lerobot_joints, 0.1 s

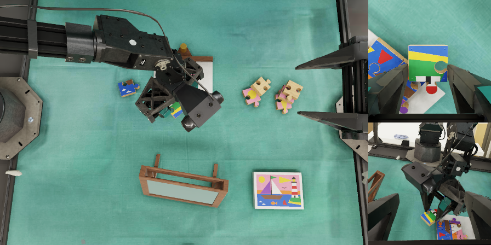R joints 1 -53 71 0 -15 -10, -3 -177 269, -2 100 -5, 99 3 16, 65. L joints 10 19 11 -13 57 61, 29 34 55, -17 -9 -98, -69 72 5, 37. Camera -133 8 664, 19 1 -98, 1 -100 0
{"right_j1.pos": 1.1, "right_j2.pos": -53.4, "right_j3.pos": 71.0, "right_j4.pos": 0.2, "right_j5.pos": -14.9, "right_j6.pos": -9.5, "right_grip.pos": 100, "left_j1.pos": 9.6, "left_j2.pos": 19.2, "left_j3.pos": 10.6, "left_j4.pos": -12.7, "left_j5.pos": 57.1, "left_j6.pos": 61.2, "left_grip.pos": 57}

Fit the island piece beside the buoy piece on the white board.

{"right_j1.pos": 1.1, "right_j2.pos": -53.4, "right_j3.pos": 71.0, "right_j4.pos": 0.2, "right_j5.pos": -14.9, "right_j6.pos": -9.5, "right_grip.pos": 100, "left_j1.pos": 11.7, "left_j2.pos": 23.2, "left_j3.pos": 2.6, "left_j4.pos": -15.6, "left_j5.pos": 62.7, "left_j6.pos": 73.4, "left_grip.pos": 39}
